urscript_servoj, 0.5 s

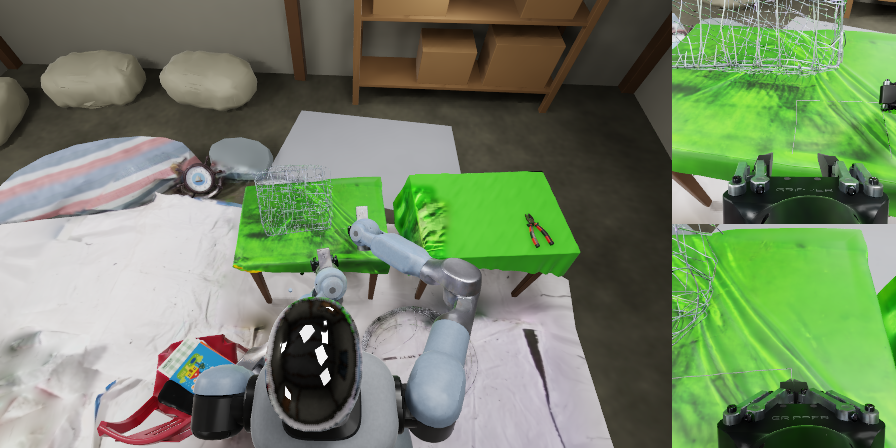R joints 10 66 -60 68 113 -26 45, 705 -88 20, 56 5 -82, 8 -100 -1, 1. L joints 40 -87 10 -105 -68 41 -88, 536 45 95, 69 14 -71, 20 -98 0, 50. Camera -96 -44 1261, 56 3 -83, 2 -100 -3
servoj([0.1745, 1.1538, -1.0493, 1.1806, 1.9637, -0.4458, 0.7897]) # right
rq_move(254) # right
servoj([0.7036, -1.5108, 0.1726, -1.8411, -1.1805, 0.7179, -1.5273]) # left
rq_move(132) # left

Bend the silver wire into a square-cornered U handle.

servoj([0.1980, 1.1739, -1.1104, 1.1322, 1.9856, -0.4197, 0.7506]) # right
rq_move(255) # right
servoj([0.7029, -1.5101, 0.1733, -1.8398, -1.1812, 0.7174, -1.5278]) # left
rq_move(131) # left
